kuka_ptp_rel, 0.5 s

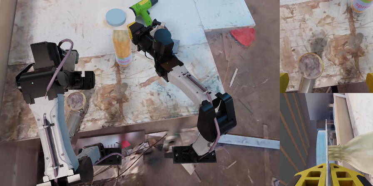R joints 27 105 82 23 -13 90, 491 68 328, 76 65 0, 0 1 -100, 1. L joints 12 76 97 -83 6 12, 273 273 301, 47 0 -88, -2 -100 -1, 94. Camera -5 49 868, 36 -2 -93, -2 -100 1

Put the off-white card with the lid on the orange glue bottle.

R: PTP_REL {A1 0.06, A2 0.11, A3 1.12, A4 -1.07, A5 0.06, A6 0.00}
R: GRIP(0.0)
